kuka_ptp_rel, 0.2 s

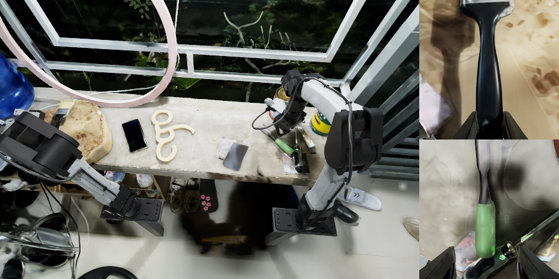R joints 12 102 79 -67 0 -33, 315 -236 102, -2 -1 -100, 70 -72 0, 50. L joints 72 103 74 -47 37 65, 210 625 120, 63 0 -77, 4 -100 3, 20. Camera -182 16 845, 50 3 -86, 7 -100 0

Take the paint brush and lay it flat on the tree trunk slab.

R: PTP_REL {A1 0.04, A2 0.13, A3 -0.36, A4 0.29, A5 0.09, A6 0.14}
L: PTP_REL {A1 0.02, A2 0.12, A3 -0.29, A4 0.21, A5 -0.04, A6 0.00}
L: GRIP(6.5)
